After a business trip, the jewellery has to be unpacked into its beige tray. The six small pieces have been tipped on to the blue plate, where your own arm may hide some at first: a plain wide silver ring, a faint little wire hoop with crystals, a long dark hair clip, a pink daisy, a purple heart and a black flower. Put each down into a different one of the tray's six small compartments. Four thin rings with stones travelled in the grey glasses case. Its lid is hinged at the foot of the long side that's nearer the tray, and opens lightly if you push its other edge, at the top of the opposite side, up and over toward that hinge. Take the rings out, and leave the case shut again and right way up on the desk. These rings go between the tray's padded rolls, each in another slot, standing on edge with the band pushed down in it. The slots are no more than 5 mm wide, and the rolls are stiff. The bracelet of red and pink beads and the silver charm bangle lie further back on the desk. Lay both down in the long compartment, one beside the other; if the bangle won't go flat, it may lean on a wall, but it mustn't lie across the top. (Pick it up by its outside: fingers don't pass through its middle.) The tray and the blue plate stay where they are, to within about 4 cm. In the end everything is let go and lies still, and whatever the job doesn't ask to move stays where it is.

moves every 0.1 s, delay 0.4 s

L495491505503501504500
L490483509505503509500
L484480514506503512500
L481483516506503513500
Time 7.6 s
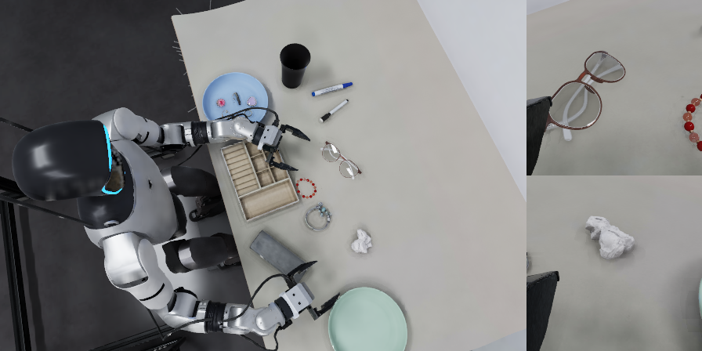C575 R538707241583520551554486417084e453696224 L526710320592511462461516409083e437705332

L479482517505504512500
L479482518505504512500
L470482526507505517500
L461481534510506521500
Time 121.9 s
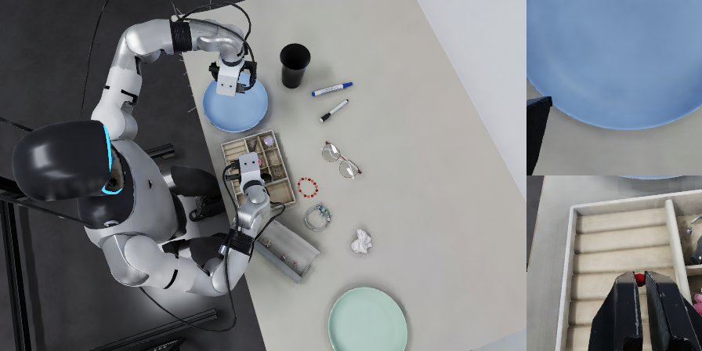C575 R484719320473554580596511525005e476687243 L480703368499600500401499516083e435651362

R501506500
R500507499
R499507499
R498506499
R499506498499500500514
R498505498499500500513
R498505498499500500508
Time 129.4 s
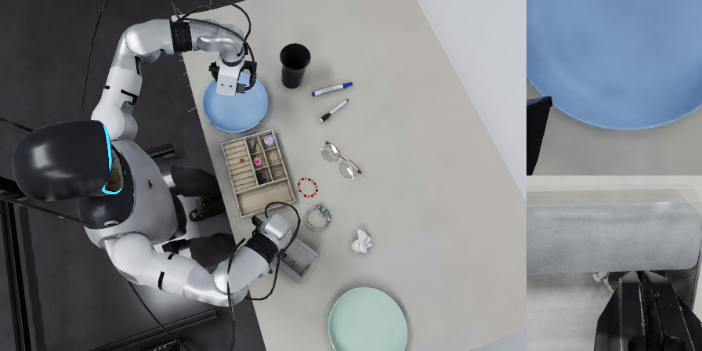C575 R499728266486599501421488560002e484659242 L480703368499600500401499516083e435651362

hold
R500496500
R500491500
R502489501500505500500
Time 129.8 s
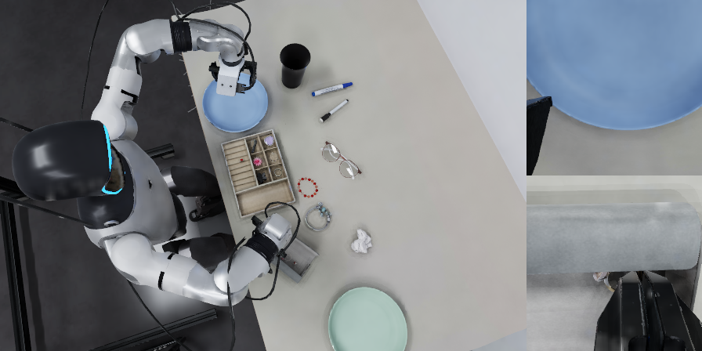C575 R499728266486599501420488559002e484658242 L480703368499600500401499516083e435651362

R505488503501511499500
R508491503501519498500
R510493503501524499500
R509495503502526500500
R508495503502527500500e499496499
R507496504502527499500e499495497
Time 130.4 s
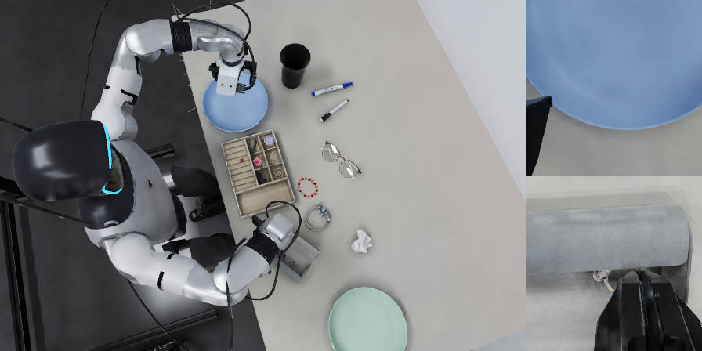C575 R499726265486599500425489565002e484658242 L480703368499600500401499516083e435651362

R508496502501527499500
R509496502502527499500
R510495502502527499500
R510495502502527499500
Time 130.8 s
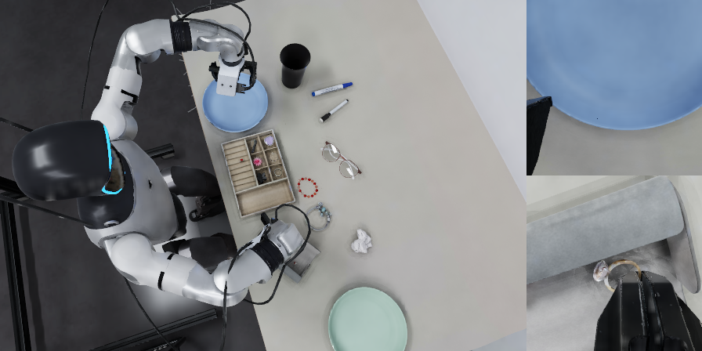C575 R501725266487599504447490584002e484658241 L480703368499600500401499516083e435651362

R509496502502527499500
R508496503502527499500
R507496502501527499500
R507497502501527500500
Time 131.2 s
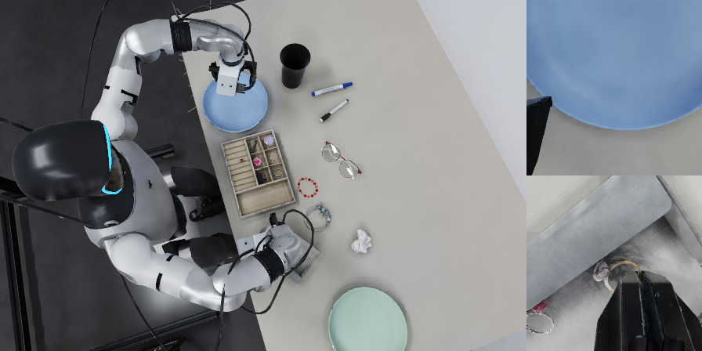C575 R504725266489599507480491597002e483657239 L480703368499600500401499516083e435651362

R507497501501527500500
R507497501502527499500
R506497500501527499500
R506497501501527499500
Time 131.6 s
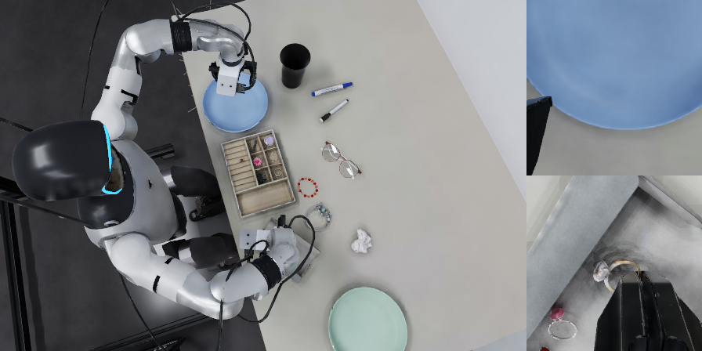C575 R506725266493599510511491599002e482657236 L480703368499600500401499516083e435651362

R506497500501527500500
R507496500502527499500
R507496500502526499500e496502492
R506496500501526499500e497503493
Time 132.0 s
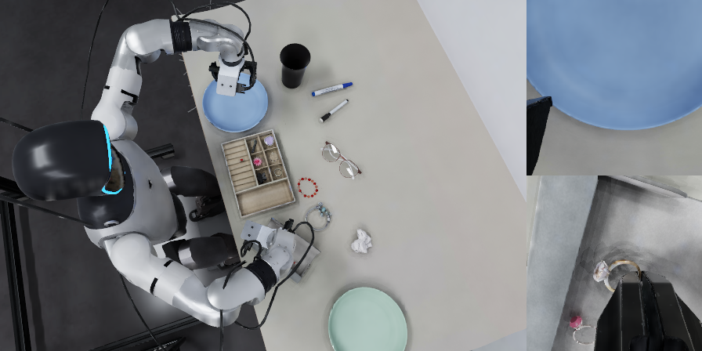C575 R507725265496599511541491591002e481656233 L480703368499600500401499516083e435651362

R507494502502526498500
R508493502502527498500
R507495501502527498500
R507495501502527498500
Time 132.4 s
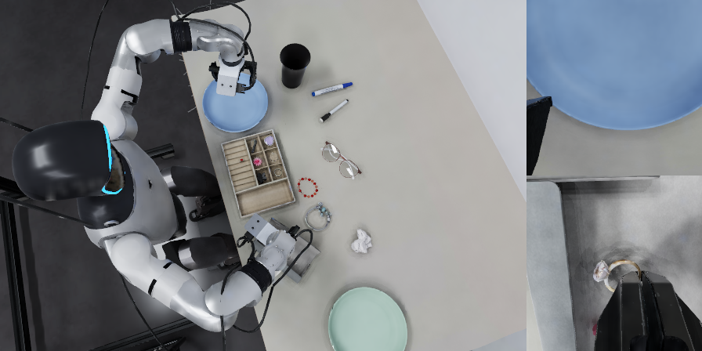C575 R508726264499599511567493574002e480656231 L480703368499600500401499516083e435651362

R506495501502526498500
R505495501501526498500
R505495501501526499500
R504495501501526499500
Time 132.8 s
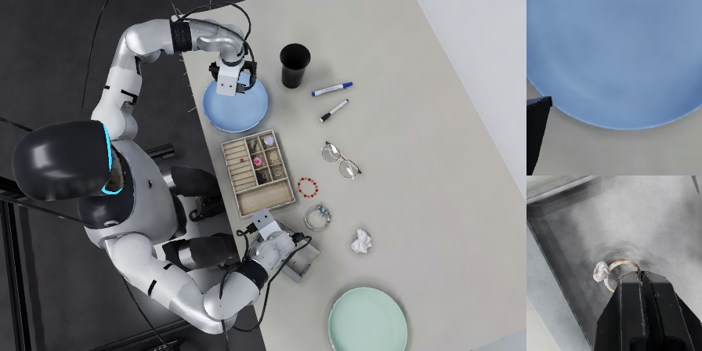C575 R510726263504599510587492549002e480656230 L480703368499600500401499516083e435651362

R504495501502526498500
R504495501502517498500
R503495503502508499500
R504495504502502498500
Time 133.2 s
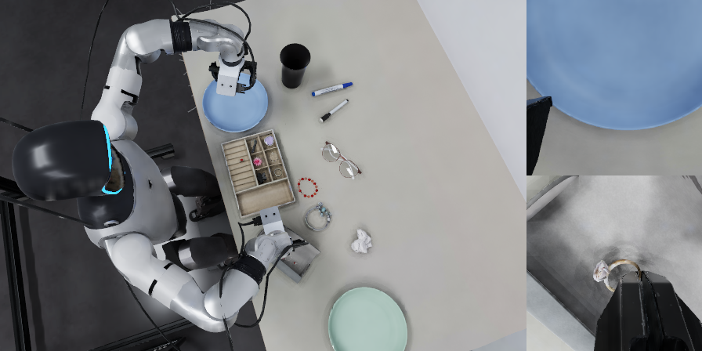C575 R510726263507599508598492521002e480657231 L480703368499600500401499516083e435651362

R504495504
R505495504
R505495504
R504496503
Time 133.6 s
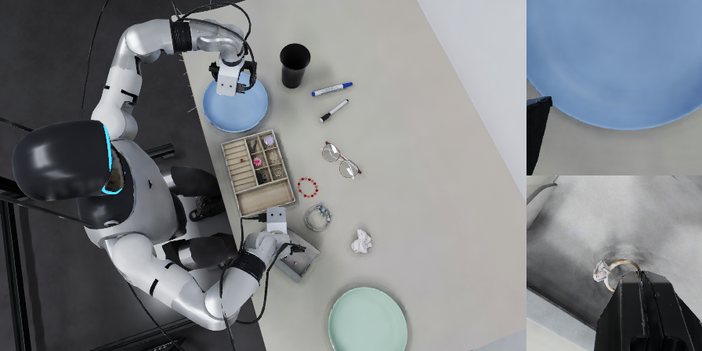C575 R510726262508600506600492506002e480657232 L480703368499600500401499516083e435651362

R502497502
R501498501
hold
R501499499500509500500
